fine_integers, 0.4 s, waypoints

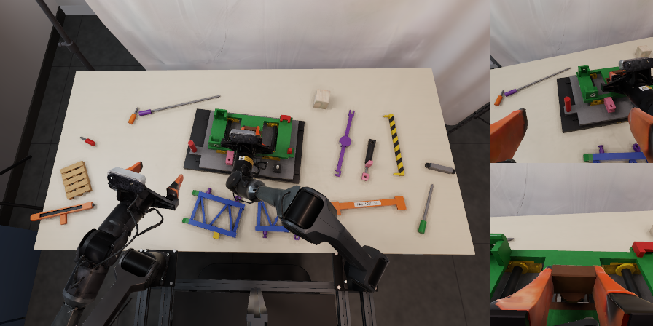R 426 12 96, 93 -13 -35, -14 -99 0, 38. L 214 231 294, 84 -26 -48, -30 -95 -1, 98. Camera 2 -3 980, 33 3 -94, 2 -100 -3
42632,1244,9551,25071,-1693,17489,3770,21439,23138,29404,25548,-3972,15074,9809

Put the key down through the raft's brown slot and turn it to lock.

42562,1172,8048,25262,-1574,17293,0,21433,23118,29400,25547,-3984,15066,9910
